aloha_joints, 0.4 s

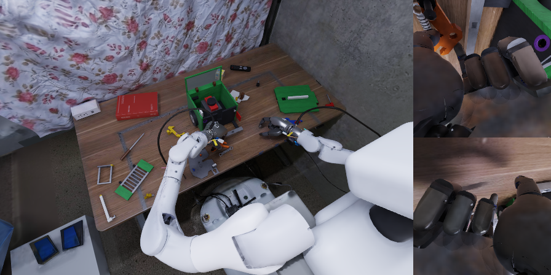R joints -91 -42 -10 -130 -24 -28 -6, 427 -191 34, 27 44 -86, -86 52 -1, 39, tips -66 -137 233, -65 -187 232, -25 -142 141, -5 -144 132, 11 -151 128. L joints 36 53 39 -109 45 -30 -24, 440 56 69, 0 -2 -100, 77 -64 1, 25, tips -69 147 215, -71 184 219, -35 149 126, -22 154 116, -3 163 109. Camera 30 341 963, 46 -23 -86, -45 -89 0
[0.628, 0.930, 0.683, -1.906, 0.783, -0.516, -0.425, 0.26, -0.069, 0.147, 0.215, -0.071, 0.184, 0.219, -0.035, 0.149, 0.126, -0.022, 0.154, 0.116, -0.003, 0.163, 0.109, -1.595, -0.734, -0.175, -2.263, -0.413, -0.485, -0.108, 0.42, -0.066, -0.137, 0.233, -0.065, -0.187, 0.232, -0.025, -0.142, 0.141, -0.005, -0.144, 0.132, 0.011, -0.151, 0.128]

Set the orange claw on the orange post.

[0.608, 1.034, 0.652, -1.770, 0.780, -0.714, -0.271, 0.00, -0.069, 0.147, 0.215, -0.071, 0.184, 0.219, -0.035, 0.149, 0.126, -0.022, 0.154, 0.116, -0.003, 0.163, 0.109, -1.595, -0.734, -0.175, -2.263, -0.413, -0.485, -0.108, 0.44, -0.066, -0.138, 0.233, -0.064, -0.187, 0.232, -0.025, -0.142, 0.141, -0.005, -0.144, 0.132, 0.011, -0.151, 0.128]
